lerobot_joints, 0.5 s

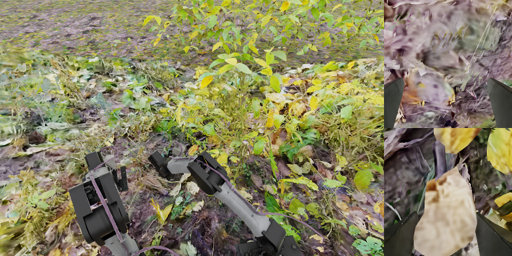R joints 42 160 119 -24 61 64, 503 41 49, 73 -51 -44, -59 -81 -3, 58. L joints 22 92 49 -20 8 14, 312 344 161, 47 5 -88, 12 -99 1, 86. Camera -197 80 987, 71 -10 -69, -14 -99 0
{"right_j1.pos": 41.7, "right_j2.pos": 160.5, "right_j3.pos": 119.0, "right_j4.pos": -24.0, "right_j5.pos": 60.7, "right_j6.pos": 64.0, "right_grip.pos": 67, "left_j1.pos": 22.4, "left_j2.pos": 91.9, "left_j3.pos": 49.5, "left_j4.pos": -20.0, "left_j5.pos": 8.0, "left_j6.pos": 13.7, "left_grip.pos": 99}

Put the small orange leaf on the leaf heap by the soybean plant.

{"right_j1.pos": 40.5, "right_j2.pos": 162.0, "right_j3.pos": 118.8, "right_j4.pos": -24.5, "right_j5.pos": 60.8, "right_j6.pos": 63.1, "right_grip.pos": 83, "left_j1.pos": 22.4, "left_j2.pos": 91.9, "left_j3.pos": 49.6, "left_j4.pos": -20.0, "left_j5.pos": 8.0, "left_j6.pos": 13.7, "left_grip.pos": 100}
